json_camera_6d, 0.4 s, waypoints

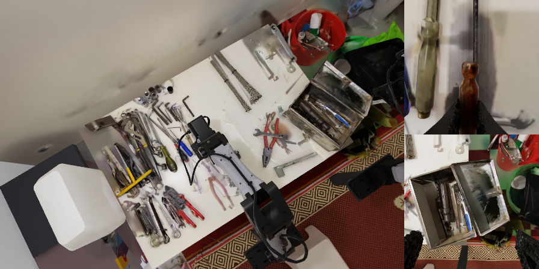R 535 -146 768, -24 -18 95, 85 -52 12, 94. L 8 41 1029, -12 4 99, 82 -56 12, 16. Camera 1032, 0 -19 -98
{"right": {"position": [0.535, -0.146, 0.768], "rotation": [-0.476, -0.833, -0.284, 0.845, -0.522, 0.115], "gripper": 0.094}, "left": {"position": [0.008, 0.041, 1.029], "rotation": [-0.562, -0.826, -0.038, 0.818, -0.563, 0.120], "gripper": 0.016}}

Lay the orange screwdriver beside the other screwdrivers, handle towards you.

{"right": {"position": [0.536, -0.146, 0.767], "rotation": [-0.476, -0.833, -0.284, 0.845, -0.522, 0.116], "gripper": 0.094}, "left": {"position": [0.008, 0.036, 1.004], "rotation": [-0.562, -0.826, -0.032, 0.819, -0.561, 0.121], "gripper": 0.028}}
